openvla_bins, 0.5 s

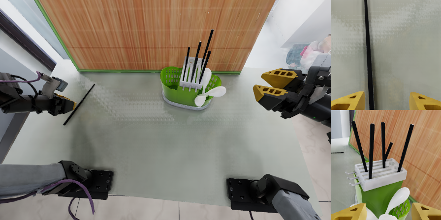R 244 -69 323, -74 -54 39, 64 -74 18, 34. L -407 -34 554, 32 -9 94, 88 38 -26, 34. Camera 551, -3 -41 -91

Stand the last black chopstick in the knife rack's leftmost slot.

128 128 128 128 128 128 94 121 146 144 122 124 120 93
